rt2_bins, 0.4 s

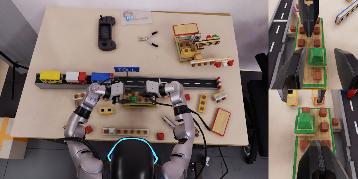R 347 -27 96, -5 82 -58, 100 6 0, 0. L 327 31 122, 4 -86 -51, -100 -5 0, 38. Camera 49 -6 985, 34 2 -94, 6 -100 0

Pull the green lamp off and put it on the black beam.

0 128 129 120 128 128 128 255 129 124 117 128 128 128 137
